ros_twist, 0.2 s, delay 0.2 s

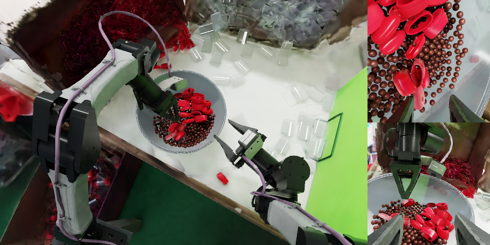R 366 -34 168, 42 91 -2, 89 -41 21, 49. L 389 124 94, -14 -61 -78, -33 -71 62, 33. Camera 153 1 752, 32 12 -94, 33 -94 -1

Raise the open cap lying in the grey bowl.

right_twist: {linear: {x: 0.000, y: 0.000, z: 0.000}, angular: {x: 0.00, y: 0.00, z: 0.00}}
right_gripper: {position: 0.050}
left_twist: {linear: {x: 0.001, y: -0.004, z: 0.003}, angular: {x: -0.02, y: -0.01, z: 0.00}}
left_gripper: {position: 0.033}
